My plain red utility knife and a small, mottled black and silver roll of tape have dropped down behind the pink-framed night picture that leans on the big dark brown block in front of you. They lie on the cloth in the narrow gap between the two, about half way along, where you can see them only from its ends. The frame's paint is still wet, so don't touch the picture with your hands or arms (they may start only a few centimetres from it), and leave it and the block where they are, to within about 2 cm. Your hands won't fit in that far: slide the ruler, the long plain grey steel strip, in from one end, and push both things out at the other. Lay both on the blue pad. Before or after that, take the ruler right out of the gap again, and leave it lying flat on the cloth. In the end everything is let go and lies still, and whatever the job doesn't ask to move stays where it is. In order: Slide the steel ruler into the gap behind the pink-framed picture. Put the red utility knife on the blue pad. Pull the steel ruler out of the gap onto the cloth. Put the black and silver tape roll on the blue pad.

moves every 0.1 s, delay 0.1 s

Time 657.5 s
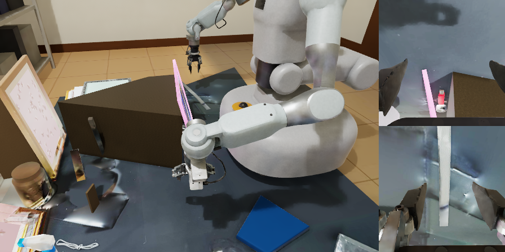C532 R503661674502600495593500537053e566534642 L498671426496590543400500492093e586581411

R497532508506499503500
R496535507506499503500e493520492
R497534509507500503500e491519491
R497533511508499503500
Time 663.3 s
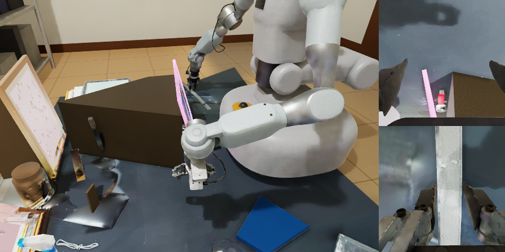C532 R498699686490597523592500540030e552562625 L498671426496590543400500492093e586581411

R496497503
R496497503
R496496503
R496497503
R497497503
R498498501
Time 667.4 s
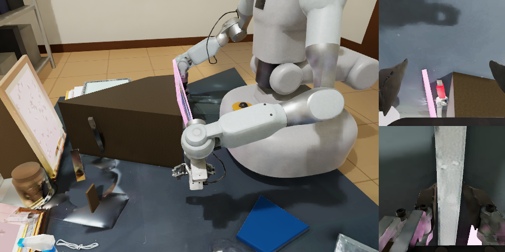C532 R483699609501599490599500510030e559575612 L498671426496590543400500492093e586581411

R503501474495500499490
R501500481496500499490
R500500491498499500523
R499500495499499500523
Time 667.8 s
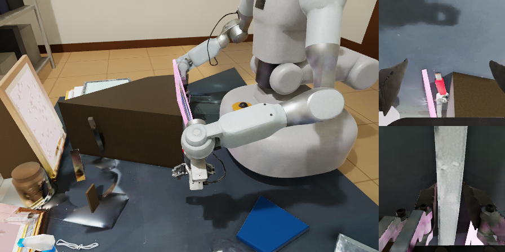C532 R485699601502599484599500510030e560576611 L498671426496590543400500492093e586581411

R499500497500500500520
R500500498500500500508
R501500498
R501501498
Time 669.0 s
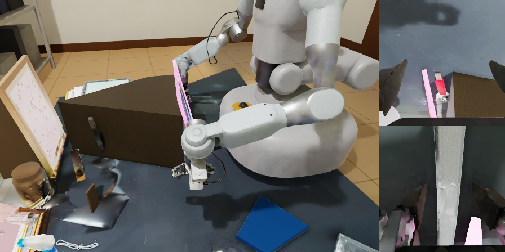C532 R484698609501599487599500511052e559574612 L498671426496590543400500492093e586581411

R494499537504500501500
R497499536504500500500
R495499535505501500500e492498500
R495499536505501501500e491499499
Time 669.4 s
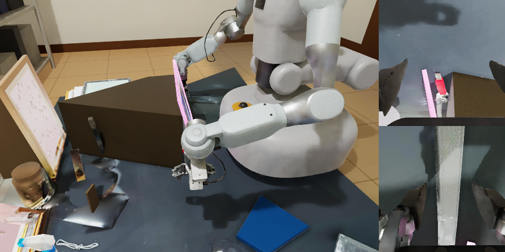C532 R482698624501600493599500512052e555572614 L498671426496590543400500492093e586581411

R494499533503501501500
R495499535504500500500
R495499523
R497500519502501500500
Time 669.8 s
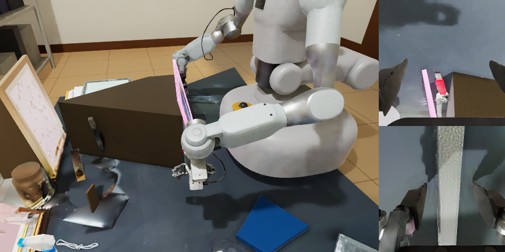C532 R480698636500600499599500512052e551571614 L498671426496590543400500492093e586581411

R497500521502500501500
R497499523503500501500
R499498514
R498499510
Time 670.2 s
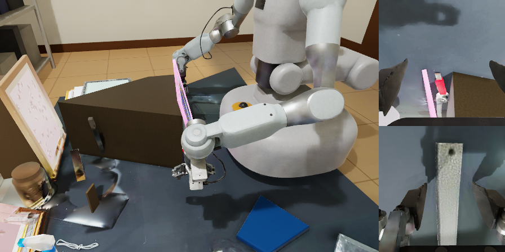C532 R479698643499600502599501512052e548570615 L498671426496590543400500492093e586581411

R497499512
R498498513502501500500
R498498511
R498499509
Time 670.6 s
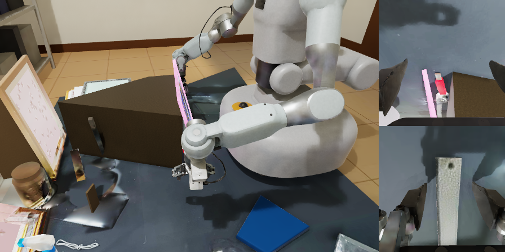C532 R479698647499600503599500512052e546570615 L498671426496590543400500492093e586581411

R498499509
R499499510502500500500
R498499509
R498499505
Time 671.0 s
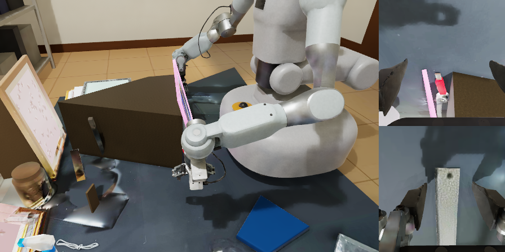C532 R479698650499600504599500512052e544569614 L498671426496590543400500492093e586581411

R498499503
R499499502
R499498501
R499499501
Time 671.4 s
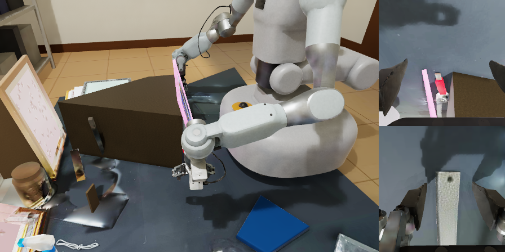C532 R478698651499600505599500512052e544569614 L498671426496590543400500492093e586581411

R499499502
R499499502
R498499501
hold
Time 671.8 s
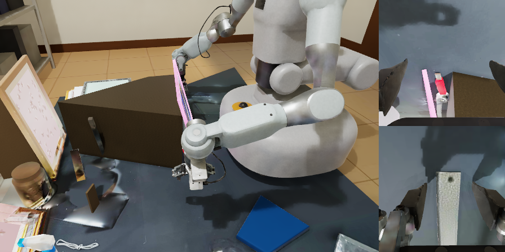C532 R478698651499600505599500512052e544569614 L498671426496590543400500492093e586581411

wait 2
R500501500
R500502500
R500503499
R500504498
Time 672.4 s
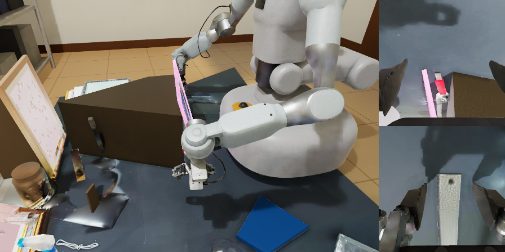C532 R478698652499600505599500512052e543569614 L498671426496590543400500492093e586581411

R501505497499499500500
R501505498
R501505498
R500504498
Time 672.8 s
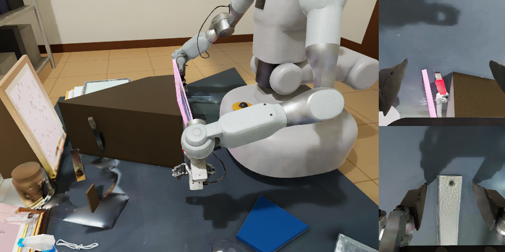C532 R478699652499600505599501513052e542569613 L498671426496590543400500492093e586581411

R500500500
R500500500
hold
hold
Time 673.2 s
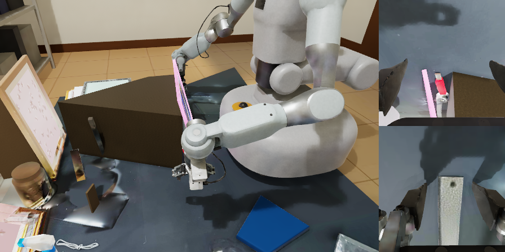C532 R478699652499600504599500513052e541569613 L498671426496590543400500492093e586581411

hold
R500502499
R500502499500500500460
R500501499500500500460
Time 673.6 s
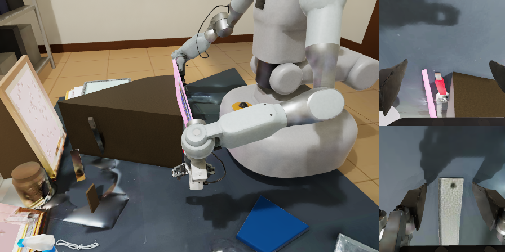C532 R477699652499600504599501513047e540569613 L498671426496590543400500492093e586581411

R502501499500500500460
R502501500500500500472
R502501500500500500472
R502501500500500500472
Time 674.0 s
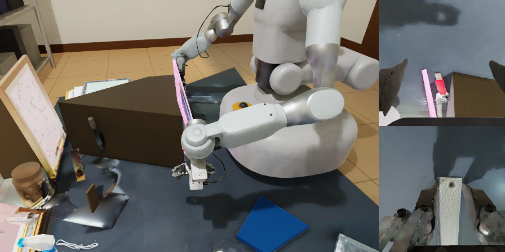C532 R477699652498600504599501513029e541569613 L498671426496590543400500492093e586581411

R502498489498500499490
R502496479497500499490
R498496469496500500490
R495497463495500501490
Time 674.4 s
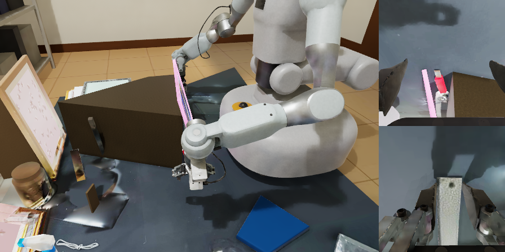C532 R479699647501600502599499512029e544570613 L498671426496590543400500492093e586581411

R494498466495500501490
R495498468495499501490
R496498466495500501490
R497499468495500500490
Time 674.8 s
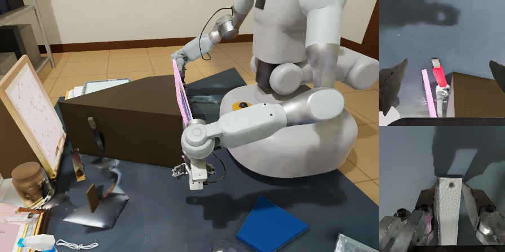C532 R479699633501600495599500512029e548572613 L498671426496590543400500492093e586581411

R497499467495500500490
R498498465495500500490
R498498467495500501490
R499498468495500501490
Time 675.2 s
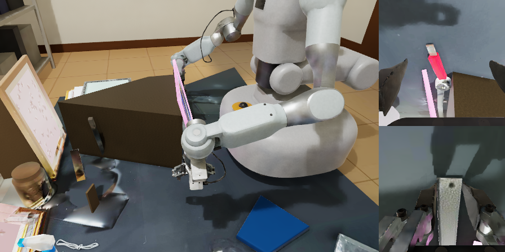C532 R479699620502599488599500512029e551574611 L498671426496590543400500492093e586581411

R499498469495500500490
R499499469495500500490
R498498481
R498498486498500500490
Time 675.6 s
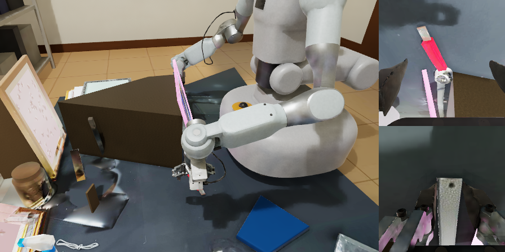C532 R480699608502598482599500512029e553576609 L498671426496590543400500492093e586581411

R498498485498500500490
R497498483497500501490
R497498486
R499499491
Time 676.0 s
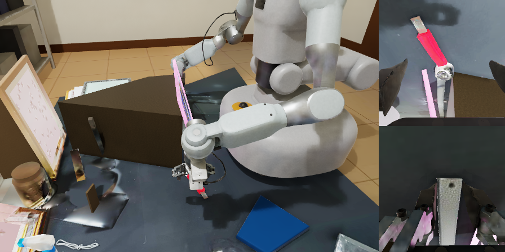C532 R480699602503598479599500512029e554577608 L498671426496590543400500492093e586581411

R498498491498500500490
R498498492
R497498492
R496498491
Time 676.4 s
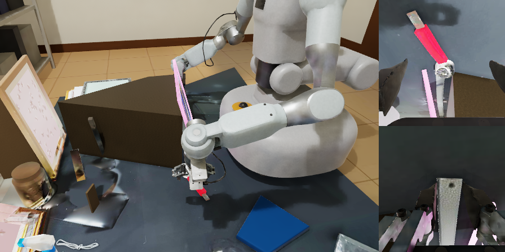C532 R481699599503597477599500512029e555578607 L498671426496590543400500492093e586581411

R497498493499500501490
R499499497
hold
R497499500
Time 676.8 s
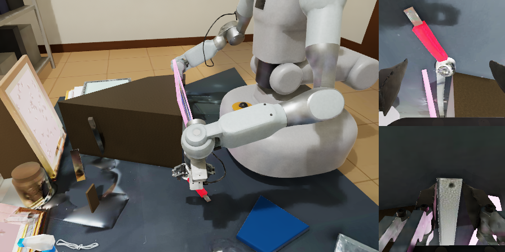C532 R481699597503597477599500512029e555578607 L498671426496590543400500492093e586581411

R497498500
R497498500
R497498500
hold
hold
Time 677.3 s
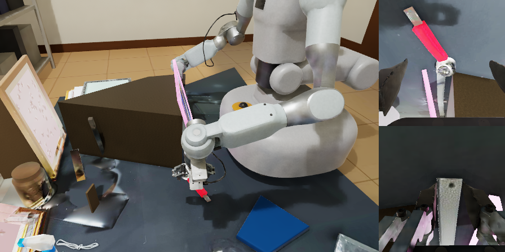C532 R480699597503597477599500512029e555578607 L498671426496590543400500492093e586581411

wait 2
R499500506 L501501501499499500500
R499500512 L501503503499497500500
R499500524502500500490 L503508507498494500493
R500500531503501500490 L504511510497492499493e512499497
R500501535504501500490 L507513514497491499489e513498497
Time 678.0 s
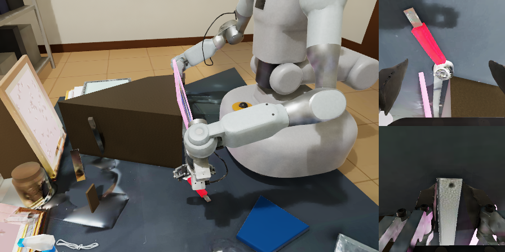C532 R480698603502597477599501512029e554577608 L499673427494592540401500484090e589581412

R501501535504500500490 L507513511496491499493
R500501534503500500490 L508514513497491499490
R501501535503500500490 L506513515497490499493
R502501535504500500490 L507514514497490499490
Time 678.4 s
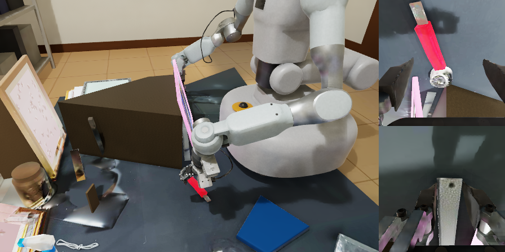C532 R479698616501598481599501512029e551574611 L501679431490594533405501470079e594582413

R502502535504500499490 L506513515497490499493
R502502531503500499490 L505512513497491499490e509504510
R501501526503501500490 L503509512498493500493e507503508
R503501522 L504508509498494500500
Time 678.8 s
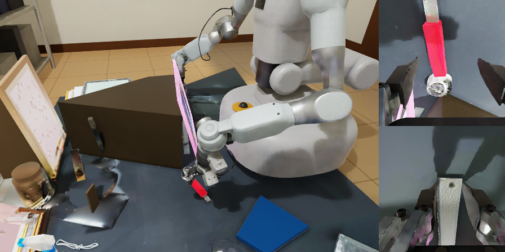C532 R478699629500599486599501511029e547572612 L504684435487595527410500456068e598585418

R502501512 L503505507499497500500
R502501511 L501503506500497500494
R501501511502500499490 L500503504499496500494
R502500512 L502504506499497499500
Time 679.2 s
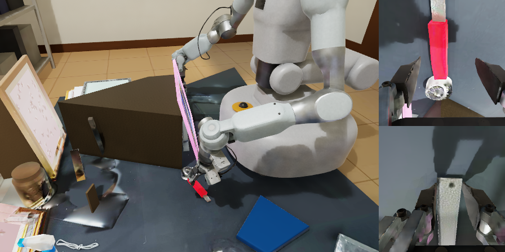C532 R479699634500599487599501511029e545571613 L505687437486596524413500451063e600585421

R501500510 L502504505499498500500
R502501510 L501503505500498500500
R502501509 L502503505500497500500
R502500509501500500490e497495505 L501503504
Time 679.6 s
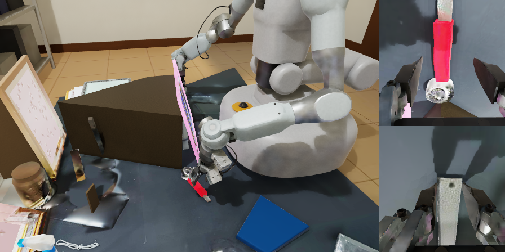C532 R479699638501599488599501511029e542570613 L505688438486596523415500448060e601586422

R501500508e498495505 L502503504499498500500
R503500506 L500501503
R502501502 L499500503
R502501501 L499500502
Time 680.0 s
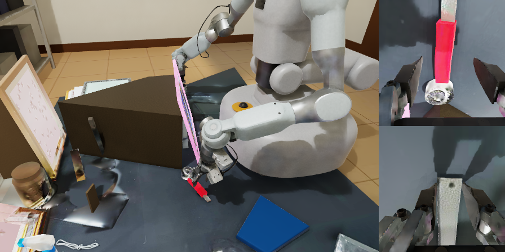C532 R478699640500599489599501510029e541568614 L506689439485597521416499445060e601587424

R502501501 L499500502
L500500502
hold
hold
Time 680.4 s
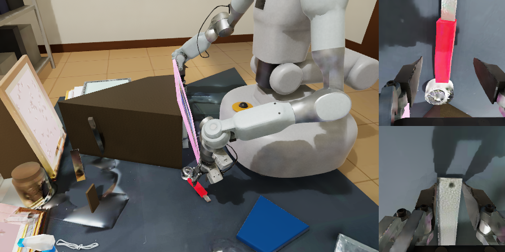C532 R479699640500599489599501511029e541568614 L506689439485597521416499446060e601587424

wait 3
L499506502500501500500
L499512504
L500517505501501499500
L500520505
L499515503500501499500
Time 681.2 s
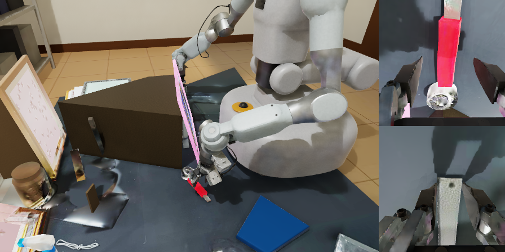C532 R479699640501599489599501511029e541568614 L505694441485596522415499447060e599588426

L501510503
R500500499500500500524 L499504500500500500460
R500500499500500500524 L500502499500500500460
R500500500500500500521 L499501499500500500460
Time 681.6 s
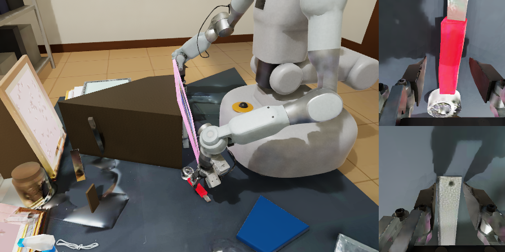C532 R479699640500599489599501511038e541568614 L505698443486597522415500448041e598588427

R501501500501500500508 L499501499500500500468
R501500500 L500500499500500500476
L500500499500500500476
L500500499500500500476
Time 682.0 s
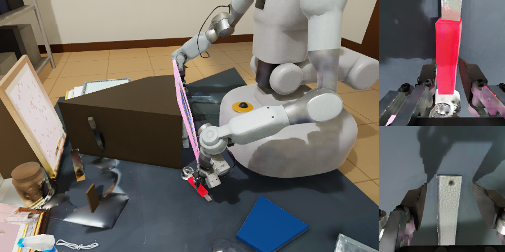C532 R479699640501599490599501511052e542569614 L505698442486597522415500448025e597588427

hold
R500499494 L500499499
R501498487 L500497499
R502498474499500499500 L501492498
R502498466 L501488497
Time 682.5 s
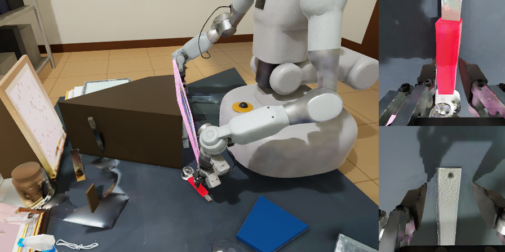C532 R480698636501599490599500510052e545569614 L505697442486597522415500448025e598588427

R502500461498499501500e518503503 L502485496
R503500460e516503502 L503483496
R505500464498499500500 L506484496
R504500461497499500500 L508485496
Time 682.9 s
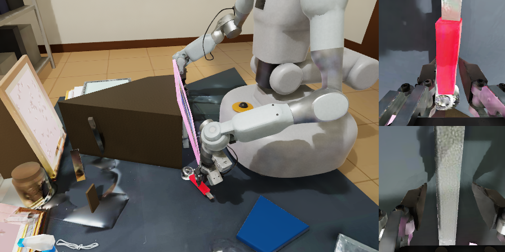C532 R481698622501599488600500510052e552571615 L507692441486597522415500448025e601587424

R502500476 L505491498
R501500479 L504492498
R502500479499500500500 L506491497
R504500475 L507491496
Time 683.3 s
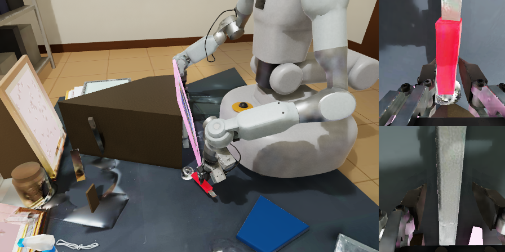C532 R482698612501599486599500510052e555572614 L510688439486597522415500448025e604586423

R502500485 L503494498
R501500488 L502495500
R501500488499500500500 L503495499
R502500486 L504495498
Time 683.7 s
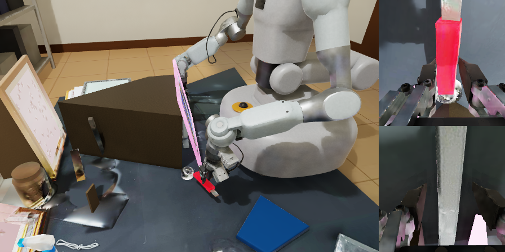C532 R482698606501599485599500510052e557573613 L511686438486597522415500448025e607585422

R502500489 L503495498e505501504
R502500490 L502496499e504501505
R502501491 L501496501
R502501491499500499500 L502496501
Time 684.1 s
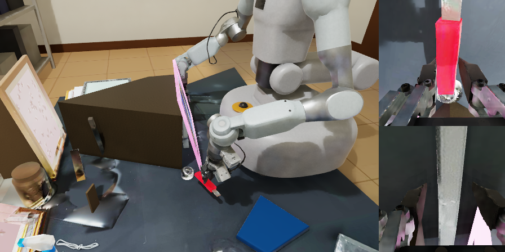C532 R483698602501599484599501510052e558574613 L513685437486597522415500448025e608585422

R502501491 L502496500
R500500494 L501497499
R500500496 L500498499
R500500498
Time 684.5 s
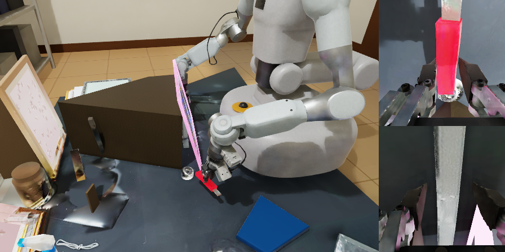C532 R483698600502599484599500510052e558575612 L513684437486597522415500448025e609585422

R500500498
R500500498
R500500498
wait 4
R500501500
R500502500
R500503500
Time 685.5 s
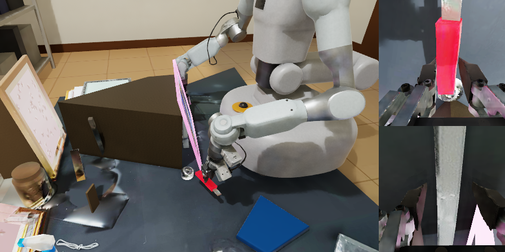C532 R484699600502599483599500510052e558575612 L513684437486597522415500448025e609584422

R500504500
R500504501
R500503501
R500500500
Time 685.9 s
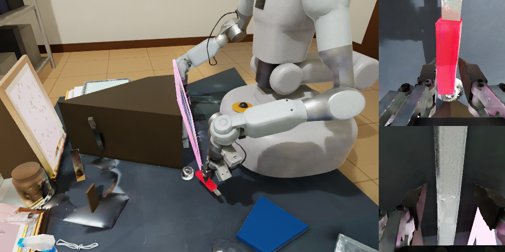C532 R483699600502599483599500510052e557575611 L513684437486597522415500448025e609584422

R500500500
hold
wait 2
R500501501
R500501501500500500460
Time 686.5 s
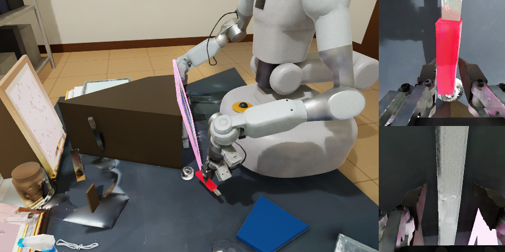C532 R483699600502599483599500510052e557575611 L513684437486597522415500448025e609584422

R500501500500500500460
R502501501500500500460
R502501500500500500471
R502501500500500500471
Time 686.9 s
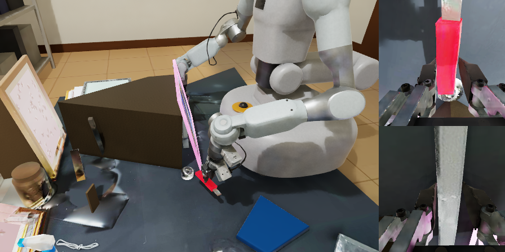C532 R483699600501599483599500510030e557575611 L513684437486597522415500448025e609584422

R502501500500500500471
R502498500
R502495501
R500496501
R496496502
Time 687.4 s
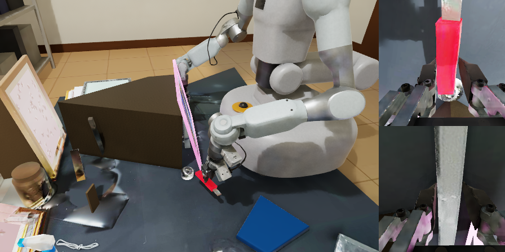C532 R484699599502599483599499510030e558575612 L513684437486597522415500448025e609584422

R496497501
R496497501
R497498502
R497498502
R497498501
R498499500
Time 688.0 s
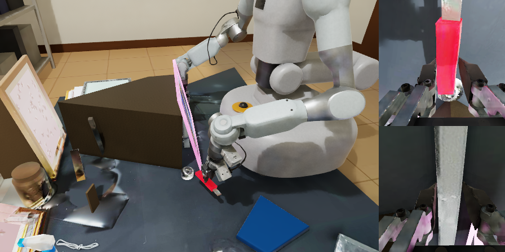C532 R484699600502599483599500510030e558575612 L513684437486597522415500448025e609584422

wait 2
R499500508 L504500498
R499500515501500500490 L507499496
R499500527504500500490 L514499492500498500490
R498500533504500501490 L518498489
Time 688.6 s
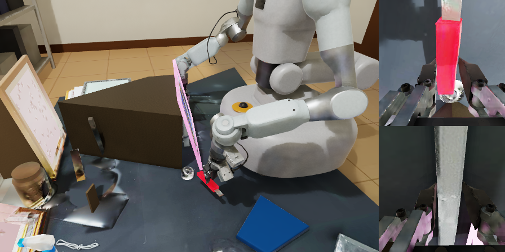C532 R483698604502599484599500510030e558574613 L516684436486596522415500447025e612584421

R499500538504500501490 L522499487500498500490
R501500539505500500490 L521498487500497501490
R500500538505501500490 L522498487500497500490
R499501537505501500490 L522498487500498500490
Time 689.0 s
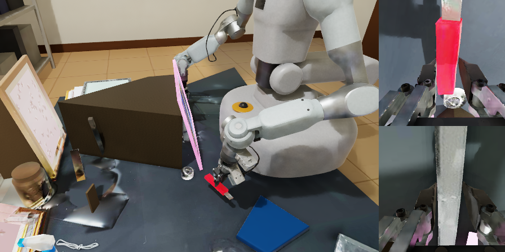C532 R483698618500599490599501510030e556571616 L525683431485596522417500444025e620580421

R500501538505500500490 L521498487499498501490
R500501538504500500490 L522498487499497500490e521492505
R501501538504500499490 L522498488e519493505
R501501539505501499490e490499498 L521499487500498501490
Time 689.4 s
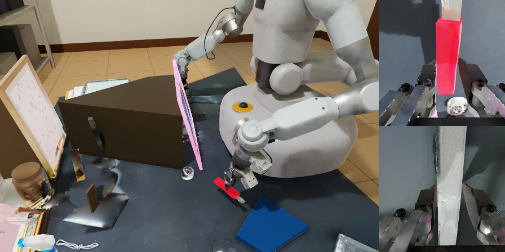C532 R482698631499600495599501510030e554570617 L533682426485597521419500441025e627577421

R503501538505502500490e493499499 L523500488501497500490
R506501534504503500490 L523500486
R513501534504505500490 L521499486499498500490
R518500534504507500490 L522500487
